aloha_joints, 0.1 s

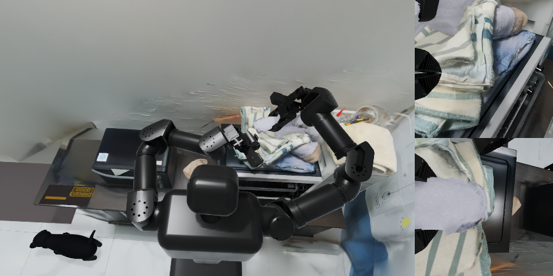R joints 52 -118 -67 -93 -39 23 88, 469 -276 525, -6 41 -91, 99 10 -2, 44. L joints -91 10 -78 -121 -12 48 -71, 361 -205 502, 30 -53 -79, -39 69 -61, 0. Camera -170 19 1421, 52 1 -85, 4 -100 2
[-1.587, 0.181, -1.363, -2.106, -0.206, 0.842, -1.236, 0.00, 0.914, -2.055, -1.174, -1.619, -0.686, 0.400, 1.536, 0.47]

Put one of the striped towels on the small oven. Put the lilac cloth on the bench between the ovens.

[-1.587, 0.181, -1.363, -2.106, -0.206, 0.842, -1.236, 0.00, 0.910, -2.055, -1.177, -1.618, -0.686, 0.399, 1.536, 0.00]
